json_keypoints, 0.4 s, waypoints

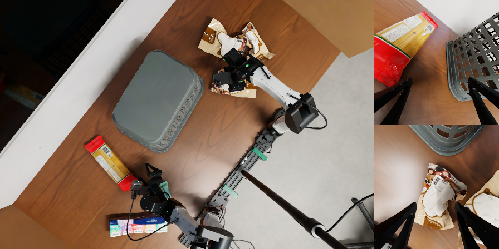R 314 -283 102, 12 14 -98, 77 -64 1, 66. L 368 283 85, 82 -21 -53, 12 -84 53, 97. Camera 324 25 1275, 2 -3 -100, -79 -61 0
{"right": {"points": [299.0, -299.4, 220.1, 281.2, -255.3, 101.9, 346.8, -310.3, 102.4]}, "left": {"points": [269.5, 308.8, 148.2, 375.2, 233.9, 115.9, 361.2, 332.1, 53.9]}}

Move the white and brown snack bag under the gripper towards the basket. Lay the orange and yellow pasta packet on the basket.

{"right": {"points": [330.7, -393.2, 206.5, 294.8, -309.0, 117.7, 339.9, -372.4, 81.0]}, "left": {"points": [307.0, 387.6, 139.4, 394.9, 308.7, 76.5, 417.7, 424.7, 74.1]}}
